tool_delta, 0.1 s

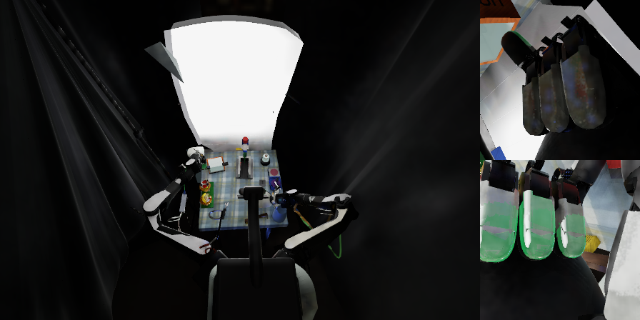R 137 1245 532, 0 100 1, 100 0 -2, 13, tips 50 97 67, 58 66 76, 27 85 -5, 45 78 -12, 57 80 -32. L -218 1143 715, 56 82 11, -25 4 97, 31, tips 37 -102 74, 40 -49 79, 18 -76 6, 34 -76 -8, 49 -75 -21. Camera 1256, 0 84 55, 100 0 0

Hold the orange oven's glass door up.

R500500500500500500487 L505496502496501505506t500501500i500499500
